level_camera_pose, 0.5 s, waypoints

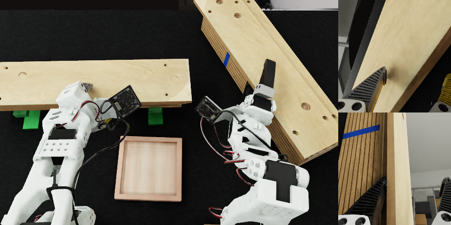R 174 459 289, 21 17 96, 26 -96 12, 50. L -125 481 255, -2 60 80, 41 74 -54, 57. Camera 573, 3 90 43, 100 -3 0
R543615322521517596526404512050 L469620314498560580541574446057

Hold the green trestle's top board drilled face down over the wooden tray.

R542620322520521596532406514070 L469622308498553585540578452057
